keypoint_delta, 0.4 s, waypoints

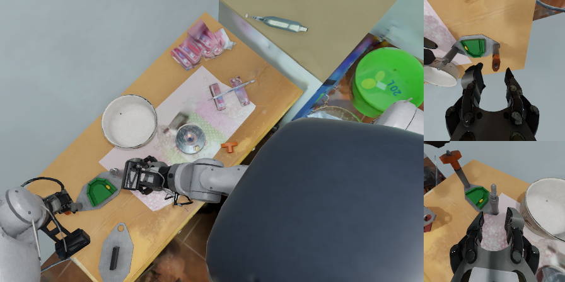R -229 925 96, -90 42 12, 12 -1 99, 47. L -380 850 2, -4 100 7, -82 1 -57, 43. Camera 1087, 0 98 20, 100 0 0

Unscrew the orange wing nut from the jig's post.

R499499500501499504500499495 L489503510509500491507500479
